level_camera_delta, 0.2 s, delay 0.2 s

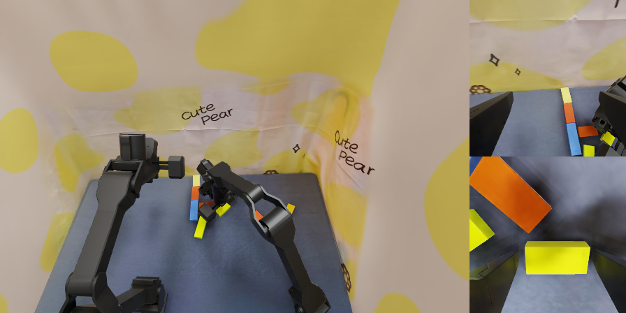R -57 862 432, 0 100 1, 69 0 72, 72. L -238 589 453, 3 65 76, 100 0 -4, 86. Camera 877, -1 78 63, 100 1 0

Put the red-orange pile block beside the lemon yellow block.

R516460496500501500475 L500500500
